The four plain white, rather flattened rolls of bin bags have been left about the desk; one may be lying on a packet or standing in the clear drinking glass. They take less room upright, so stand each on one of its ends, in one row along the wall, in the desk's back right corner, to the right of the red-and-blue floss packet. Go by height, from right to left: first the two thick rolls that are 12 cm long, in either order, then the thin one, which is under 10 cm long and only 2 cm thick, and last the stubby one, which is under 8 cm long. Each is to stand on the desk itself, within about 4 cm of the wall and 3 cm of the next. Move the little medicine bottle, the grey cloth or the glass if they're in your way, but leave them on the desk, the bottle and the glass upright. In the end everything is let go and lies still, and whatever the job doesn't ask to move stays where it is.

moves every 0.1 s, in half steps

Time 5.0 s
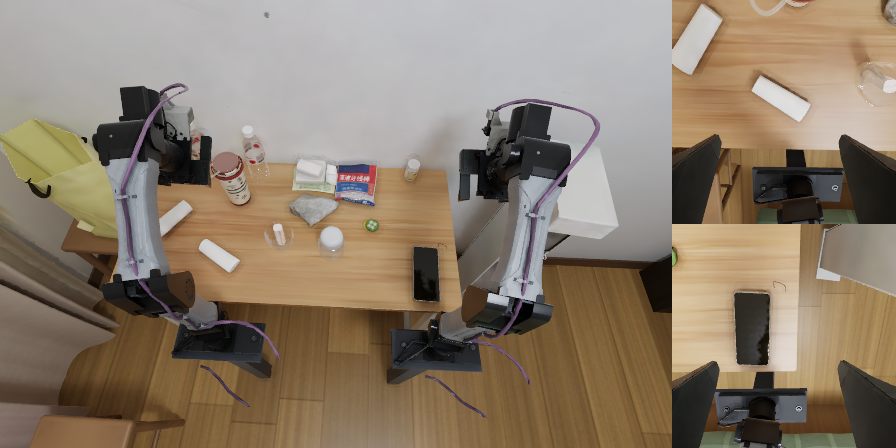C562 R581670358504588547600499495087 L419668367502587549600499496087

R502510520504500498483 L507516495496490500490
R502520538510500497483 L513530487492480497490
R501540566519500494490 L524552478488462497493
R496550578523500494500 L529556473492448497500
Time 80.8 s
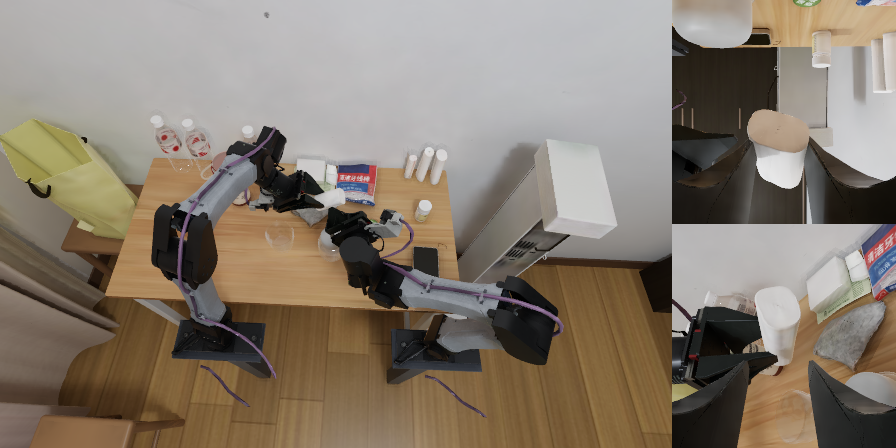C562 R503690361491513599557582494043 L493699371566575496508499600033

R500492500
R500492500
R500492500
R500492500
R500492500
R500494500
R500494500
R500494500
R500496500
R502498504506496501518
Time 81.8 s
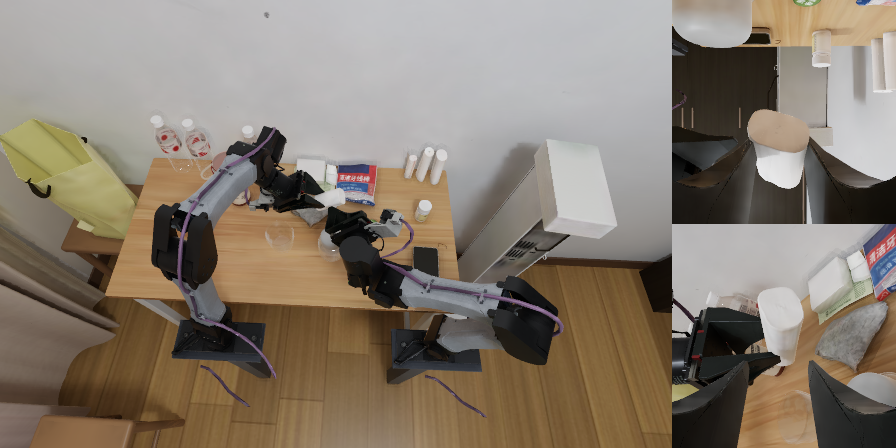C562 R503690361491513599557582495043 L493699371566575496508499600033

R503502508514490500518
R506522515523480492510
R508558517527472477500
R497570528522472468500
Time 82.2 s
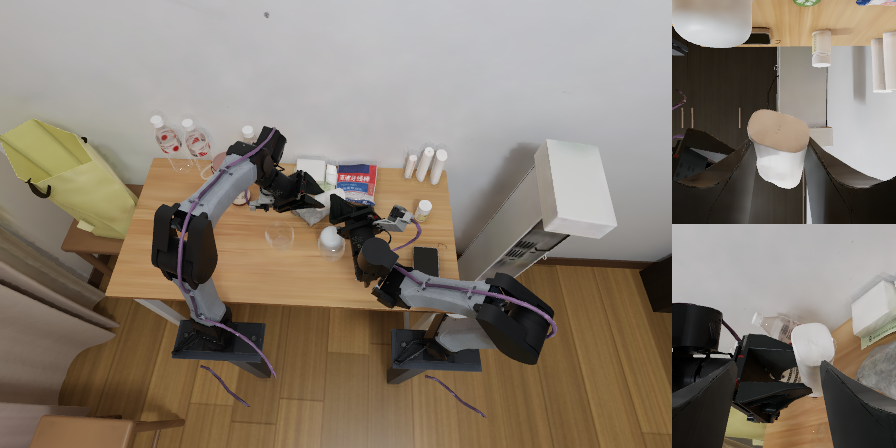C562 R505683366486492599545588514061 L492699372566575496507499600033

R484568536516472464500
R482560536505480468500 L505500492
R486552535499486474500 L512498485500508496490
R491538527496492481500 L518492478499512494490
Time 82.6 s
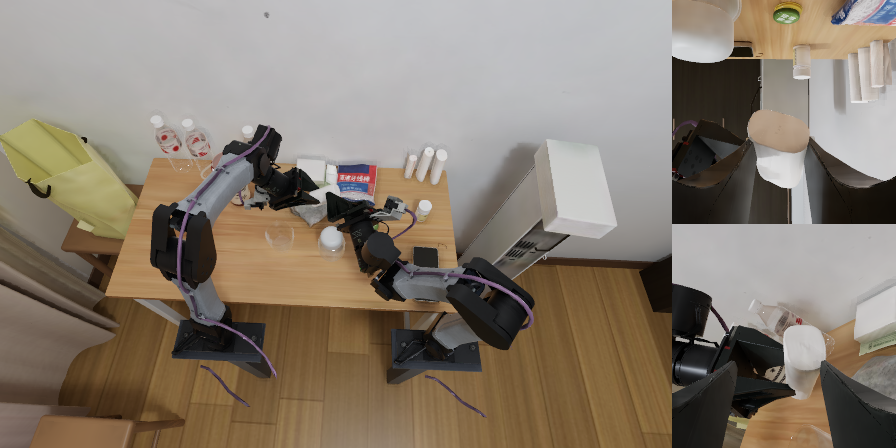C562 R502687371474487596551583524060 L489701376562579502500498600033

R493528527496496485500 L523486472497516490490
R498524520497500488500 L528482469498518486490
R502522516497502488500 L532482467500520486490
R504522515497504490500 L534480463498520486490
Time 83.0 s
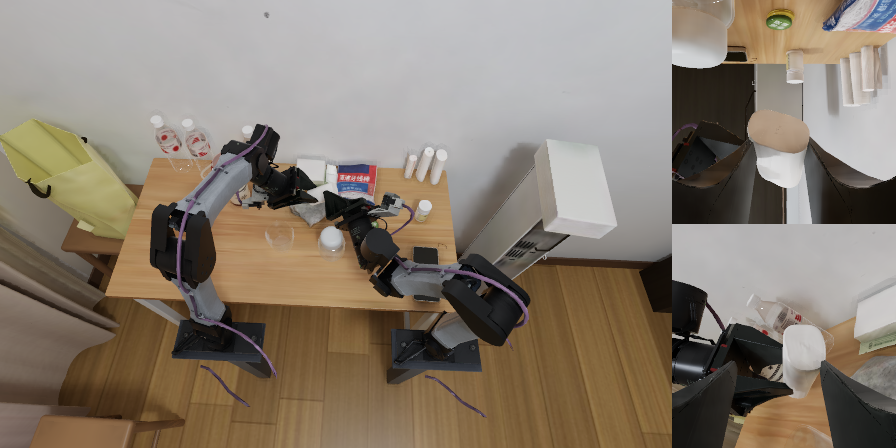C562 R501688372472488595551582526060 L488701377561579503498498600033

R507520513497504490500 L534480463498520484490
R507520513497504490500 L534480463498520484490
R507520513497504490500 L534480463498522484490
R507520513497504490500 L534480463498522484490
R507520513497504490500 L536480464498522484490
R510520501497504492500 L534480463498522484490
R513522487497506492500 L536480464498522484490
R517524472497506492500 L536480464498522484490
R523526456497504492500 L534480463498522484490
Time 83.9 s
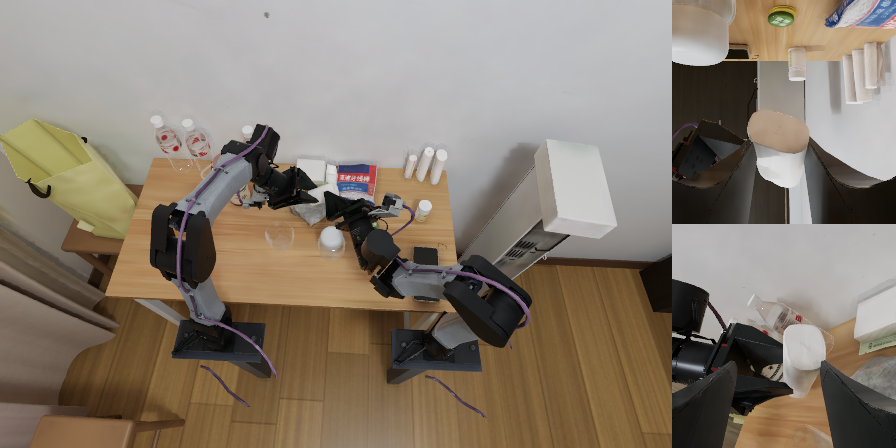C562 R501687371473487595551582526060 L489701376562578502500498600033

R525532454495504489500 L532482465497518488490
R523538458493504489500 L527486475499514490490
R515540469493504487500 L518490482499510492490
R512538479493502487500 L513492487498506496490
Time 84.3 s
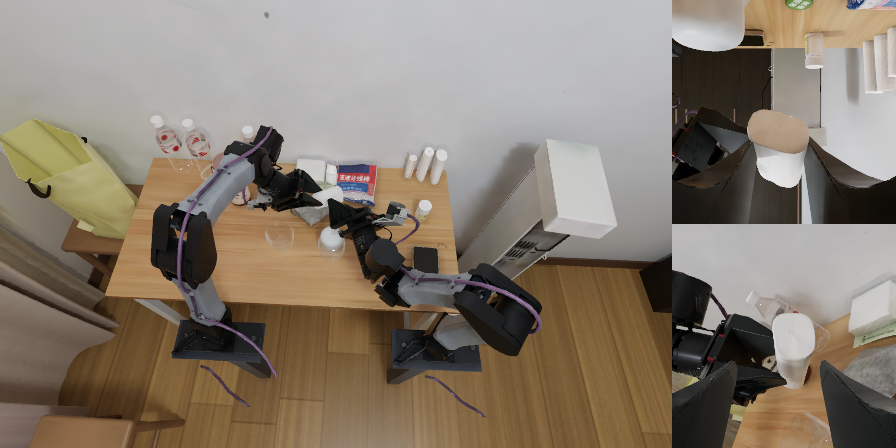C562 R503688367474488596552581525060 L491699373566575497506499600033

R510528485497502492500 L509498491
R507526487497500492500 L507500493
R507524487497500492500 L505500492
R505526487497500492500 L505500492
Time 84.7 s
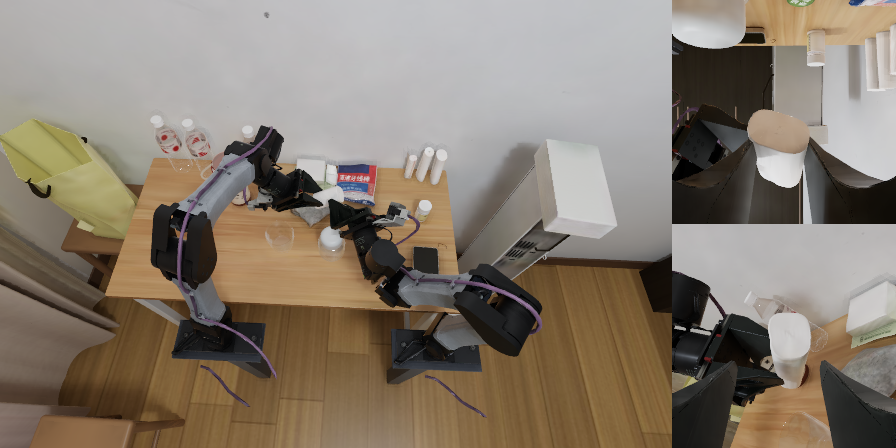C562 R504689367474488596553581524060 L492699372566575497506499600033

R505526487497500492500 L505500492
R505526487495500491500 L505500492
R505526487495500491500 L505500492
R505524487497500494500 L505500494
R505520487497500494500
R503522486497498494500
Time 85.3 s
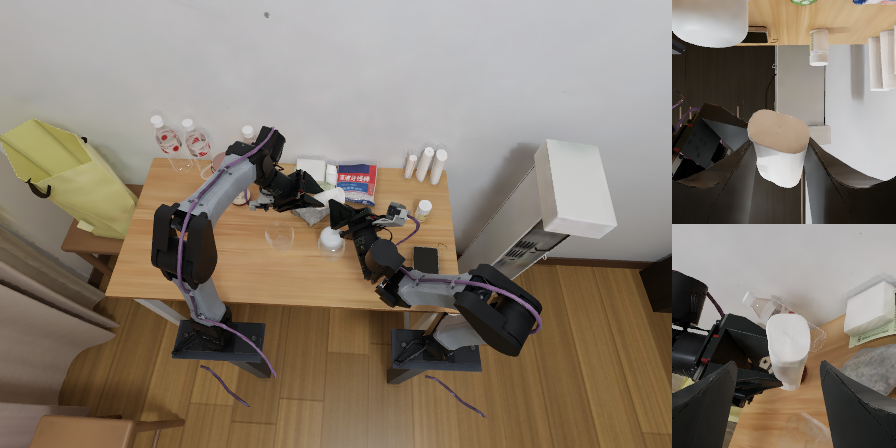C562 R504689367475488596554581524060 L493699372566575496507499600033

R503522486497498494500
R503522486497498494500
R505522487497500494500
R505522487497500494500
R503518488
R503514490
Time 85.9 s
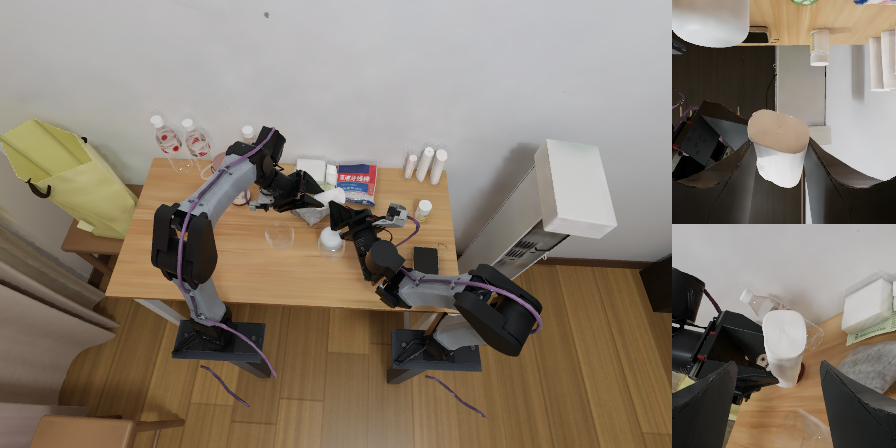C562 R504690366474489596554581524060 L493699372566575496507499600033

R503514490
R503514490
R503514490
R503514490
R503512492
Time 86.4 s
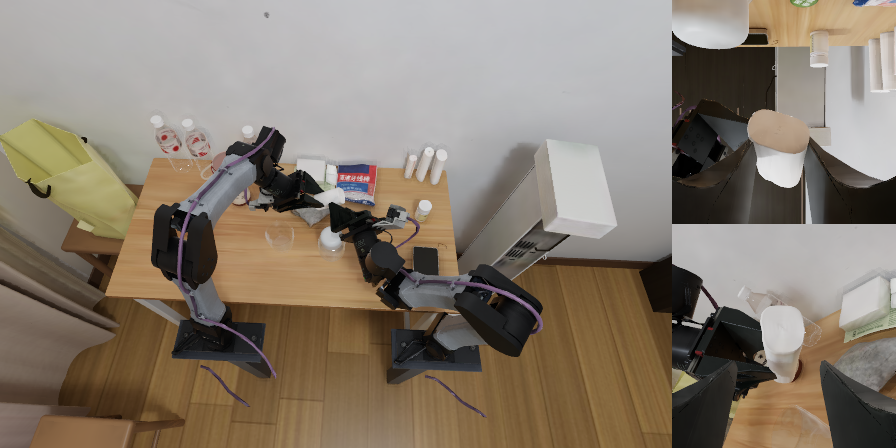C562 R504691365474490596555580523060 L492699372566575496507499600033

R503508494
R502506498
hold
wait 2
R499500506500500500510
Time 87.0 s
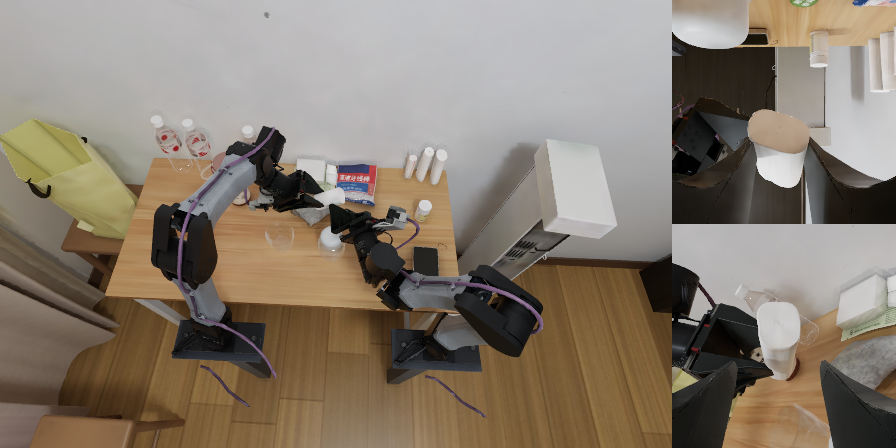C562 R504692365474490596556580523062 L492699372566575496507499600033

R497500514500500500510
R491498527500500500506
R486496539
R483488546
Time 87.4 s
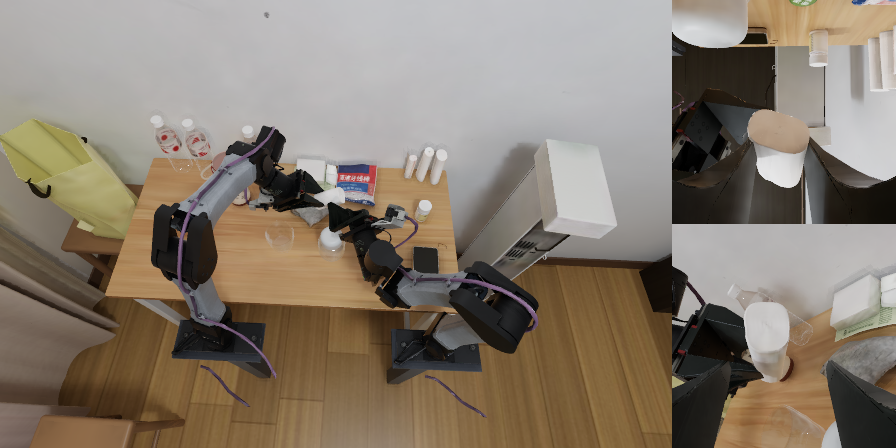C562 R504693368475492596557579521070 L493699372566575497507498600033

R479480546503498506500
R480482538503496506500
R482484532501496506500
R485482523503498506500
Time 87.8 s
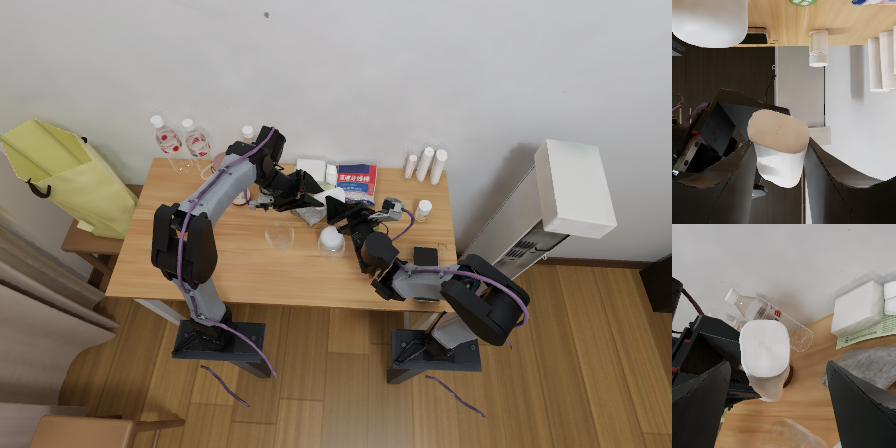C562 R503693372475492596557579522070 L493699372566575497507498600033

R488480519503498506500
R490486515501498506500
R490484515503498506500
R490484515503498506500
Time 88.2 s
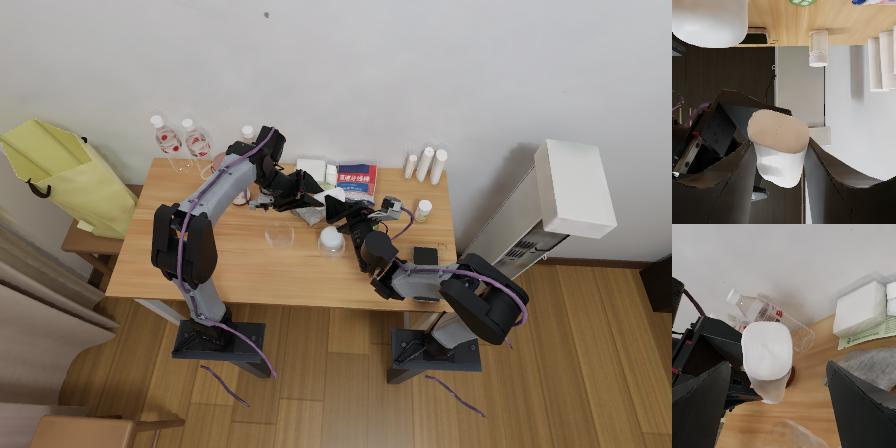C562 R502693372474492596557579522070 L493699372566575497507498600033

R490484515501498506500
R492484515501498506500
R492484515501500506500
R493482513503500506500
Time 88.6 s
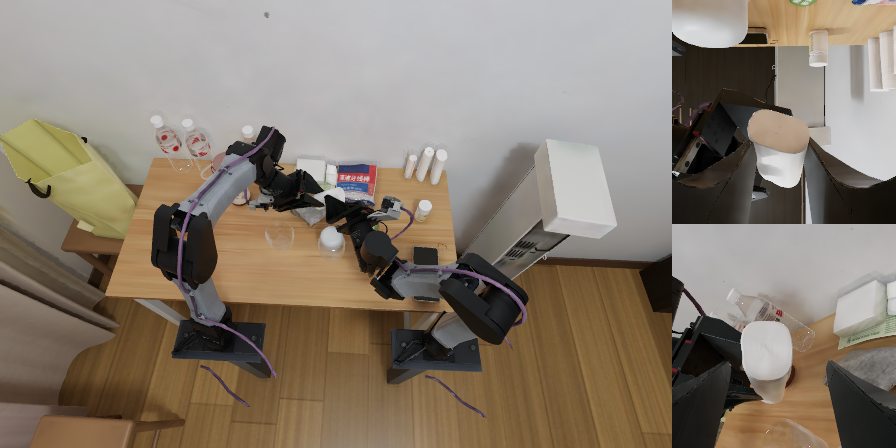C562 R502693372474492596557579522070 L493699372566575497507498600033

R493482513503500506500
R493482513501500506500
R493484513501500506500
R493482513503500506500
R493482513503500506500
R493482513503500506500
R493484513501500506500
R493484513501500506500
R493482513503500506500
R493482513503500506500
R493484513501500506500
R493484513501500506500
R493482513503500506500
R493482513503500506500
R493484513501500506500
R493484513501500506500
R490474521503500508500
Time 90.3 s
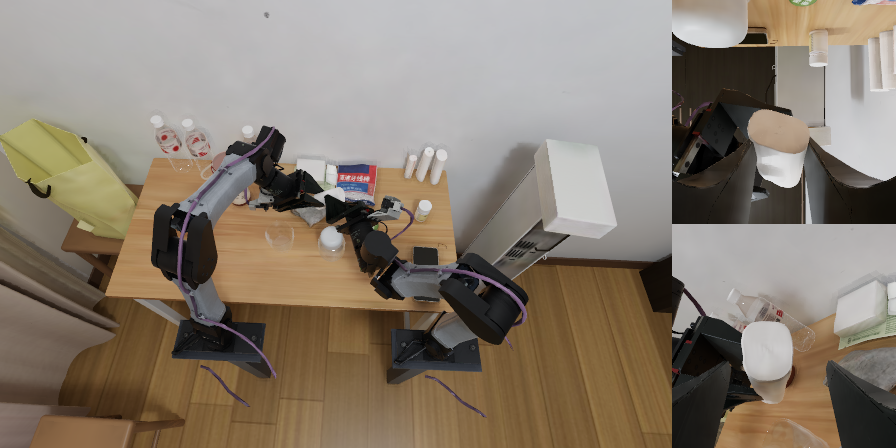C562 R502693372474492596557579522070 L493699372566575497507498600033

R487466529505498513500
R487470527505498511500
R490480521503498508500
R493494507502498504500
